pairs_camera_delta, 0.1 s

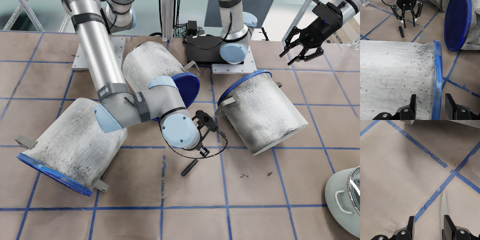R 62 90 758, 22 21 95, 69 66 -30, 41. L 392 -226 722, -65 62 45, -51 -79 35, 41. Camera 795, 6 -49 -87

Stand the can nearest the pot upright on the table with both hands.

R: position x=+2 y=-66 z=-32 rotation rx=-0.5 ry=-0.1 rz=+2.7 grip=-1 | L: grip=-1
